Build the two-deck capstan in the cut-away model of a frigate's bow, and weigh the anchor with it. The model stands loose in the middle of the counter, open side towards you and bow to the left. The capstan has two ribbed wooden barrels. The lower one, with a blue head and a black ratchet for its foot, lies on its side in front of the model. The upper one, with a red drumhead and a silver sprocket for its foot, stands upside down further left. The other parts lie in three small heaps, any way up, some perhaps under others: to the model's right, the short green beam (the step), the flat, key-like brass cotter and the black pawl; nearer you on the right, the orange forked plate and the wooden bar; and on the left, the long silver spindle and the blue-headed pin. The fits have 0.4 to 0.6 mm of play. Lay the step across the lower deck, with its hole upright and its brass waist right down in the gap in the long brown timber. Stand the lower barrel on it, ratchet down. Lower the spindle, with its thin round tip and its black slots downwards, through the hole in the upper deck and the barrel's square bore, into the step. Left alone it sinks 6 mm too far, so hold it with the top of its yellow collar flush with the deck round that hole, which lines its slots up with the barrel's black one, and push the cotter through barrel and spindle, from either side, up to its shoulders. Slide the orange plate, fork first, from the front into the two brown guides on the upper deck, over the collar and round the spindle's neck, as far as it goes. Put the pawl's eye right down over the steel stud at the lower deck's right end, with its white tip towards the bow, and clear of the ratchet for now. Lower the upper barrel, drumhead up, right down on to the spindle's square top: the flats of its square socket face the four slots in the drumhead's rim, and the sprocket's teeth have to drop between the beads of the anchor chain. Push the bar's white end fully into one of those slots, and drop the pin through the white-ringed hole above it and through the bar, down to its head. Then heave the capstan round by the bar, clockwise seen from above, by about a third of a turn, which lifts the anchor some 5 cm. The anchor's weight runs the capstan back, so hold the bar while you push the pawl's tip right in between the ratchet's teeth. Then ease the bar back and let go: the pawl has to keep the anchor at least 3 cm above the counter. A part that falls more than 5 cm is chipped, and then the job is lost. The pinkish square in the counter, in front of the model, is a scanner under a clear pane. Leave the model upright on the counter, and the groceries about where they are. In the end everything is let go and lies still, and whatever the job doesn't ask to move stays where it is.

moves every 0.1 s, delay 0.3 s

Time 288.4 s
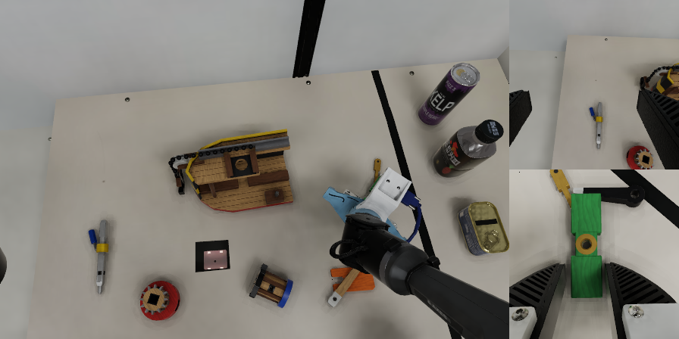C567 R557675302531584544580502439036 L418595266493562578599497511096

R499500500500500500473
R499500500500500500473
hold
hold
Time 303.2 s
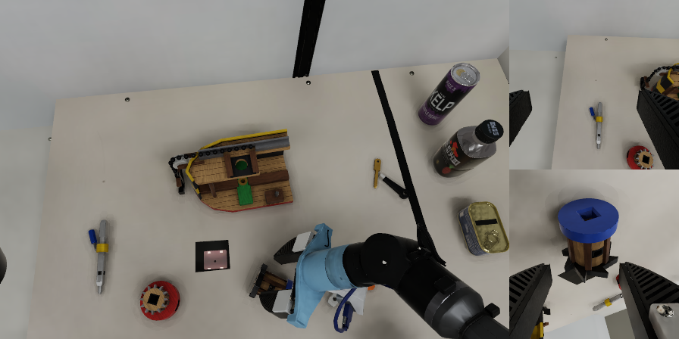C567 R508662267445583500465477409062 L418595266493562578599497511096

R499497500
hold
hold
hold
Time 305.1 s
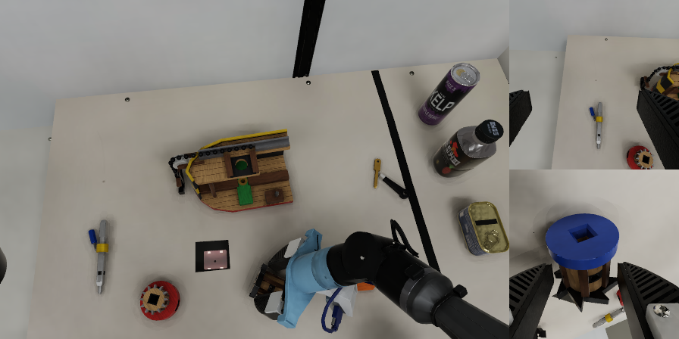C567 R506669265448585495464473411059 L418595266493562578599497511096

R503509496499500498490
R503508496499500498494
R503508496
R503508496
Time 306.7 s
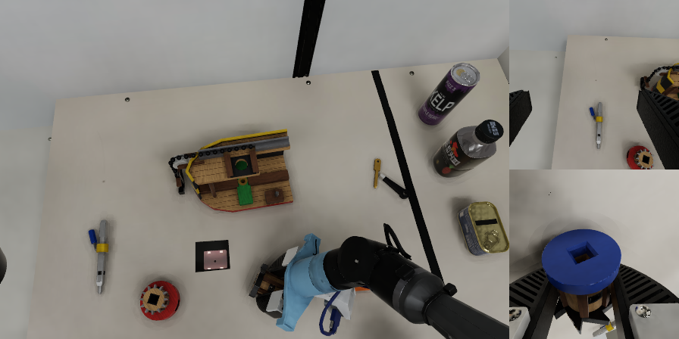C567 R506673264450586494464473411042 L418595266493562578599497511096

R502479506502500503490
R503473507503500504490
R501477505515480504490
R499483505527460504490
R498489504537444504490
R498490504540439504490
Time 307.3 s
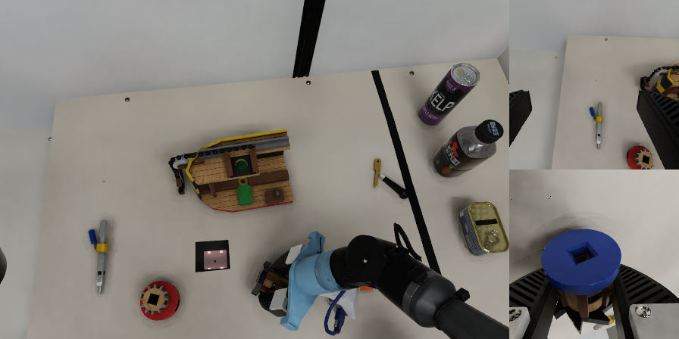C567 R507670265448585495465474410042 L418595266493562578599497511096

R498490504541438504490
R497490504541438504490
R497490504541438504490
R497491504541438504490
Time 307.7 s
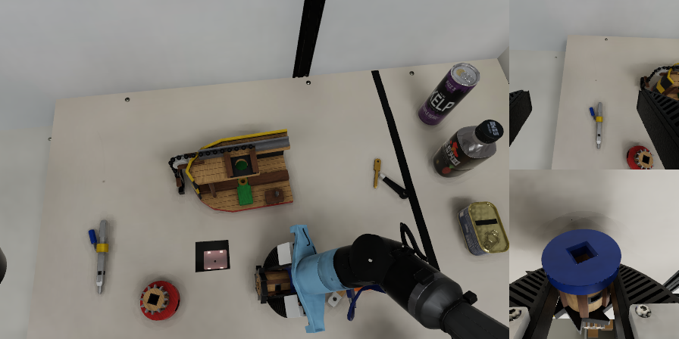C567 R507668265447585496521508402042 L418595266493562578599497511096

R497491504541439504490
R497491505541439504490
R496488510536458503490
R494486516532478503490
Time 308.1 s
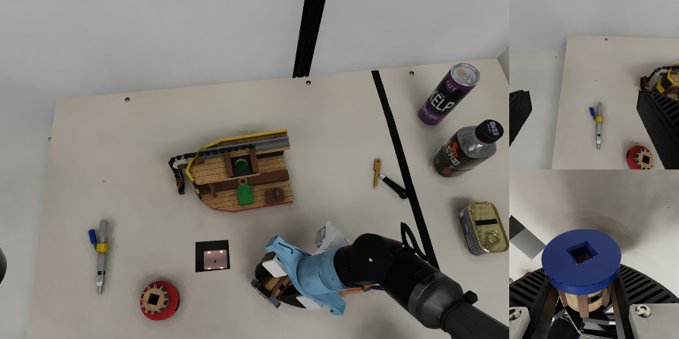C567 R507668264447585495574543448042 L418595266493562578599497511096

R494484521528493503490
R494484524527499503490
R494484524527500502490
R493484525527500502490
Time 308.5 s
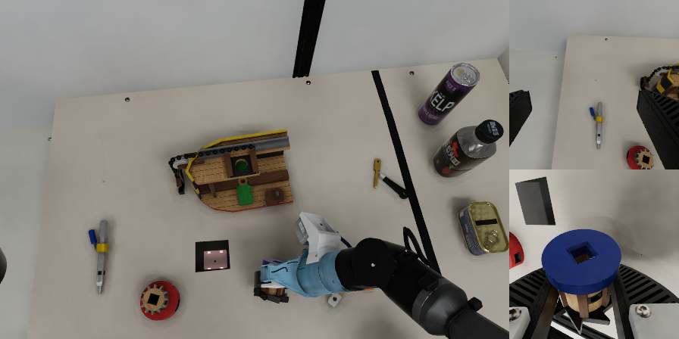C567 R507667266446584502584554502042 L418595266493562578599497511096

R493484526527500501490
R493483526527500501490
R493483527527501500490
R494484527527501499490
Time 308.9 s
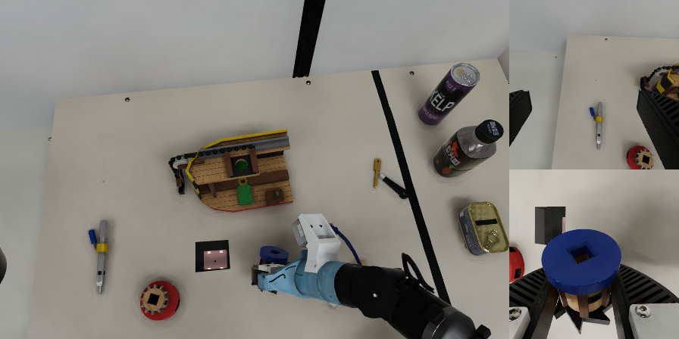C567 R506666271446581523584551517042 L418595266493562578599497511096

R494485527527502498490
R493487527527502498490
R492488526527502497490
R491488525526502497490
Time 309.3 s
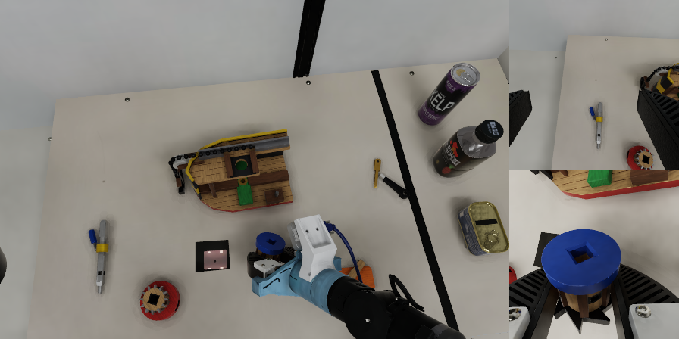C567 R504664277448574544585543530042 L418595266493562578599497511096

R491488524526502496490
R491489521524503496490
R493489516518503498490
R493489514516504498490
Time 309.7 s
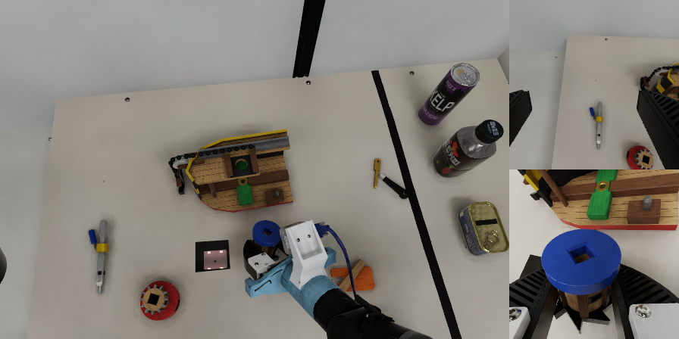C567 R503665284454563562588528538042 L418595266493562578599497511096

R493490513516504498490
R492490513517504497490
R490487513518505497490
R488486513520505497490
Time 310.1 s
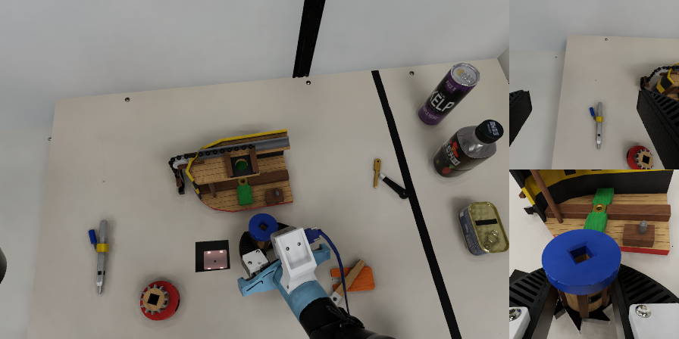C567 R503666288460554574591515539042 L418595266493562578599497511096

R489486512517505499490
R491486509511503501490
R491486506506501503490
R492487504504500504490
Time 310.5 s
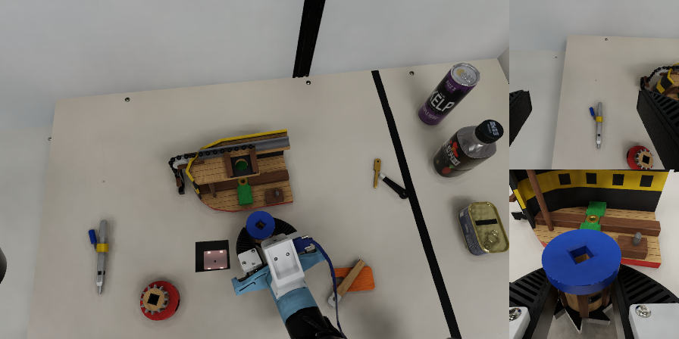C567 R502667291468544584593500536042 L418595266493562578599497511096

R492488503503500504490
R492488503503500504490
R492488503503500504490
R493490503503499503490
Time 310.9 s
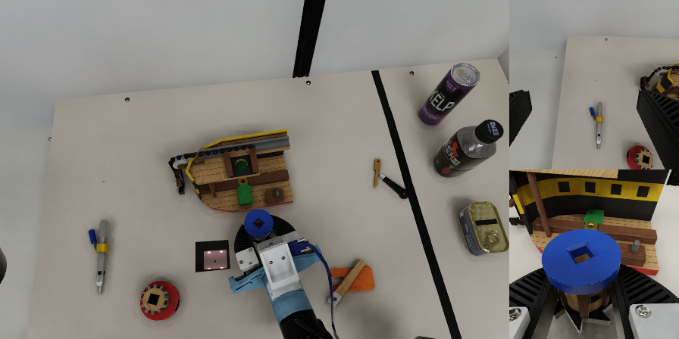C567 R502666292469540586594497534042 L418595266493562578599497511096

R495492502502499502490
R497495501
R497497500
R497498499
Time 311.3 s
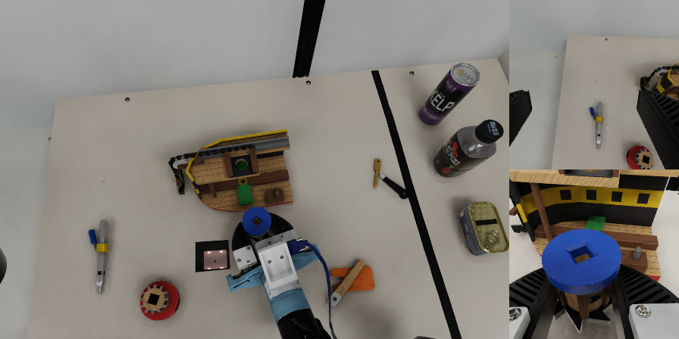C567 R501664293469538587594498534042 L418595266493562578599497511096

R498498499
hold
hold
hold
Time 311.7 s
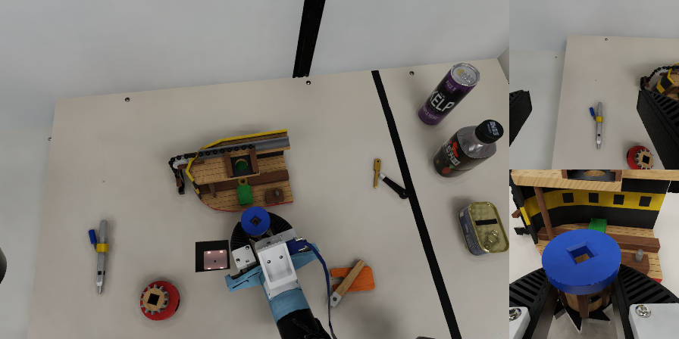C567 R500664293468537587594499535042 L418595266493562578599497511096

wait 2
R498501509
R496501518
R495503524
R495507525
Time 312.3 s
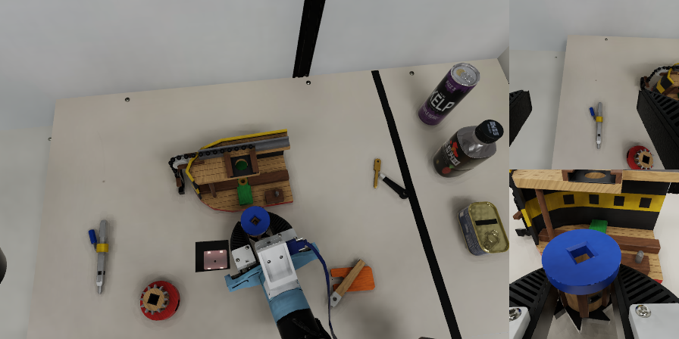C567 R500663293468536587594499535042 L418595266493562578599497511096

R495510525499500498490
R495510525
R496509525
R496509525498500498490
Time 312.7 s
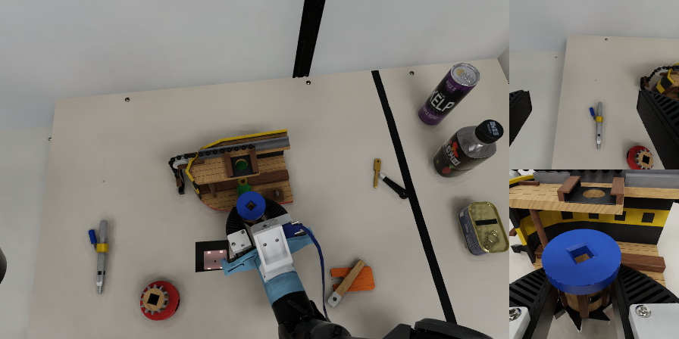C567 R497662300467534588594500535042 L418595266493562578599497511096

R496509523498500498490
R496508520498500498490
R497508517497500498490
R499508510497500498490
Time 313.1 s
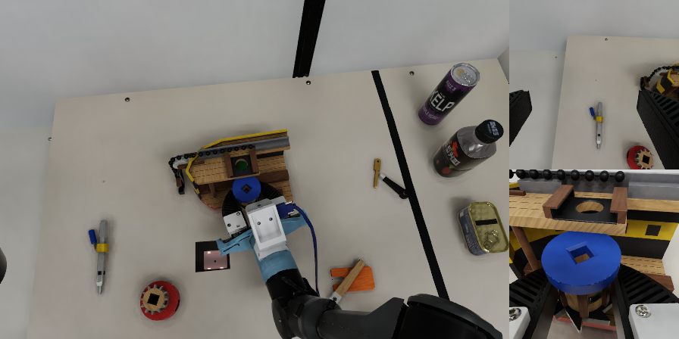C567 R495662308467534588594500535042 L418595266493562578599497511096

R500509508497500498490
R500509508
R500509509
R500508509
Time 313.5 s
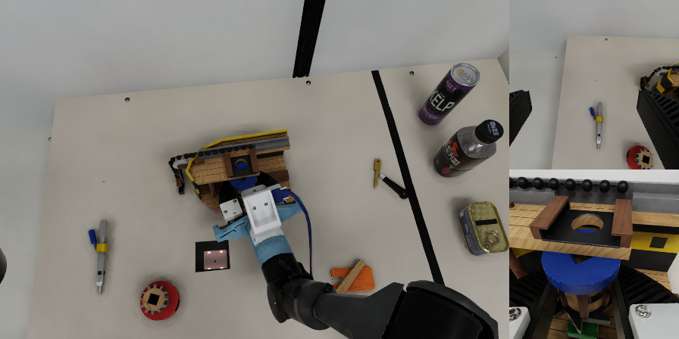C567 R494662313467534588594500535042 L418595266493562578599497511096

R500508509
R500508508
R501509505
R502509503
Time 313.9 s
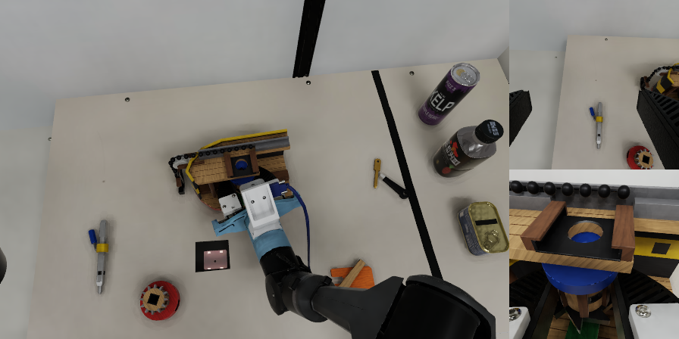C567 R493662316467534588594500535042 L418595266493562578599497511096

R502509501
R502509501
R502509501
R502508501
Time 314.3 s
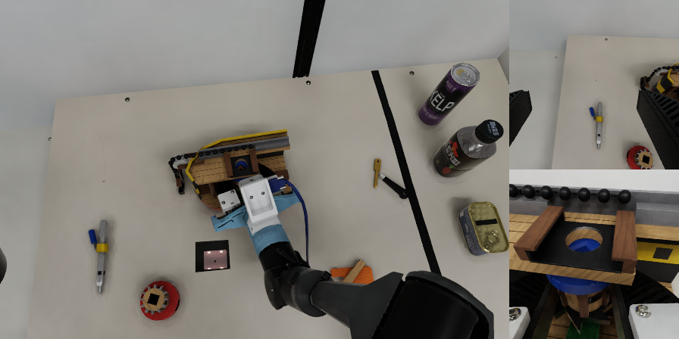C567 R493662318467534588594500535042 L418595266493562578599497511096

R502507500
R501504500
hold
hold
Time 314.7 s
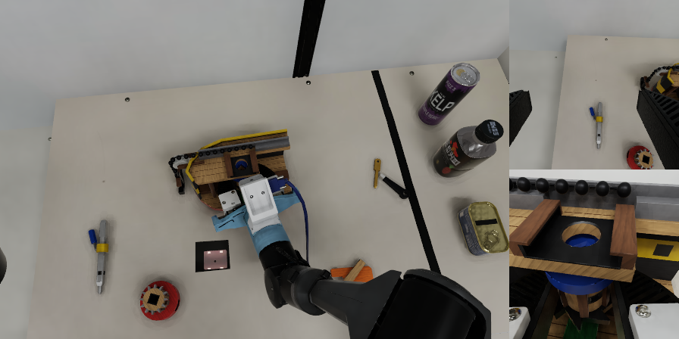C567 R493664318468536588594499535042 L418595266493562578599497511096

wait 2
R500501500 L502514505495501500491
R500502499 L503529510489501499491
R500503499 L504539514485501498495
R500502499501500500514 L504545517483501498491
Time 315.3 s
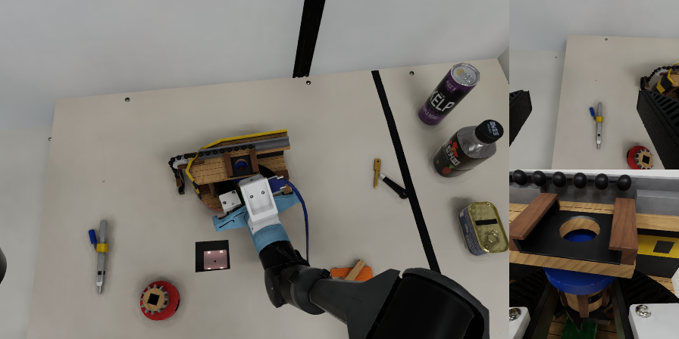C567 R493664318468537587594499535042 L418595266493562578599497511094

R499501499501500500513 L504546517483501498491
R500501499500500500512 L505545516484501498495
L505544516484501498491
L505543517485501498492
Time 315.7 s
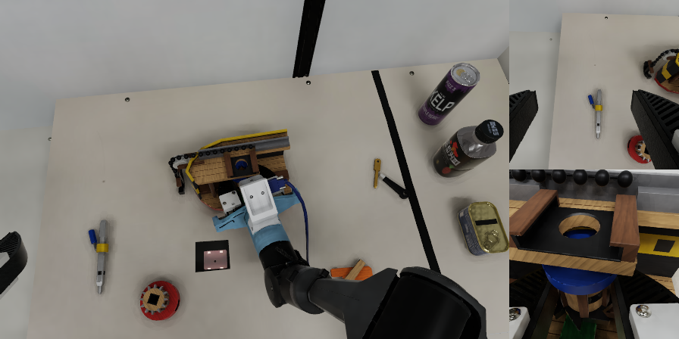C567 R493665318468537587594499535047 L419606270495573568599497510083

L505542517485501499495
R502499492 L505543517485501498491
R504499485 L506544517484501498491
R508498480 L506544517484502498494
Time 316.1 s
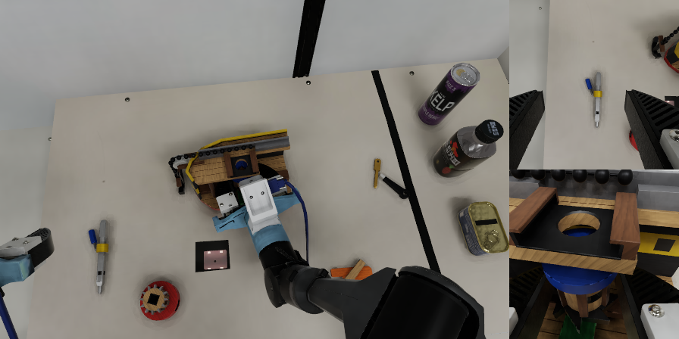C567 R493665318468537587594498535054 L420620275498585553600497509073

R511496474 L506542516485502498491
R514494471 L507542517485502498492
R516493469 L508541517485502498495
R523490474497501502500 L509540517485502497491
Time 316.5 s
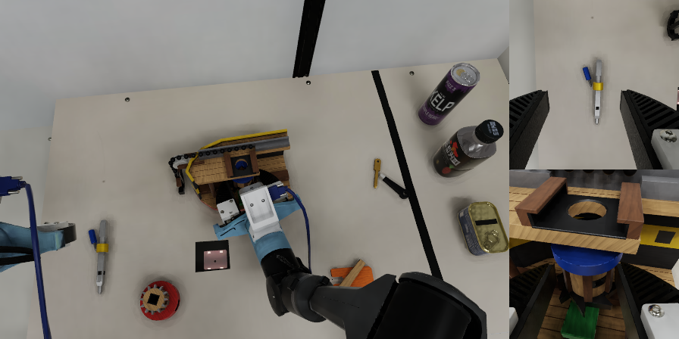C567 R494665314467537587593497536054 L421635280499593536600498509063

R530487478493500503500 L509540518486502497491
R534486482490499503500 L509539518486502497494
R539491490487500503500 L509539518486502497491
R542495496484500502500 L509539517485502497492
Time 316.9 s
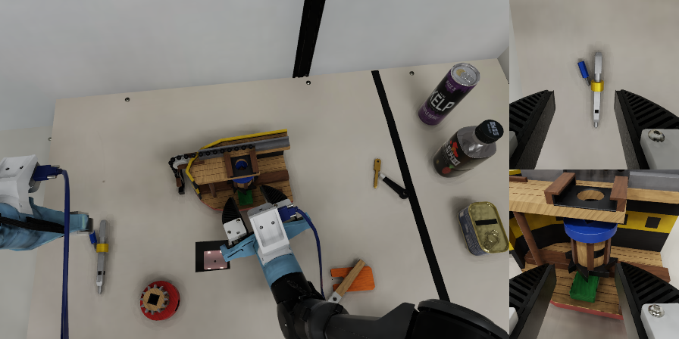C567 R498662304466537586593499537054 L422649285501598518600498508051

R543496500483500501500 L509539515485502497495
R543499503482501500494 L508526508489502498500
R543502505481503500494 L506513502494501498500
R536503506483503500500 L505503499497501499500
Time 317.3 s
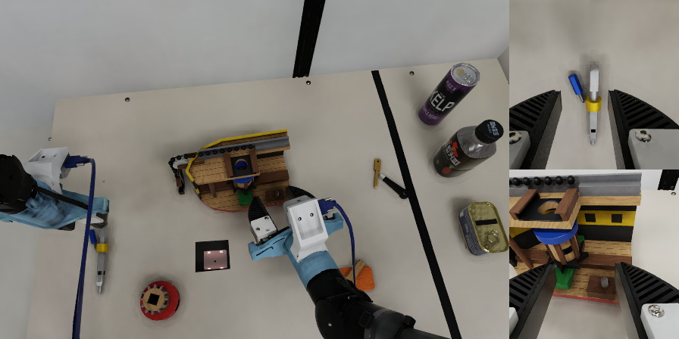C567 R510657303465546582593510534054 L423662291503600502600497507041

R535502509482504499500 L505500499
R536503511481505499500 L505500499
R530503509483504499500 L504501498
R530505509482504499500 L503501498
